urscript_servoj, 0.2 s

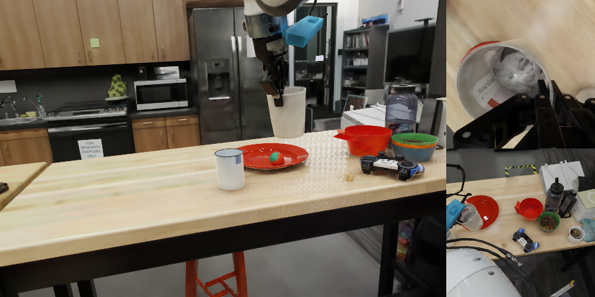R joints 13 -5 2 -105 -18 102 -5, 551 66 216, 11 -30 -95, -36 88 -31, 8. Camera 3 605 314, 80 -53 -27, -57 -82 -7
servoj([0.2188, -0.0802, 0.0338, -1.8258, -0.3223, 1.7849, -0.0795])
rq_move(233)

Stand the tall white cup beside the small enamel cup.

servoj([0.2492, -0.0120, 0.0658, -1.7308, -0.2863, 1.7374, -0.0494])
rq_move(234)
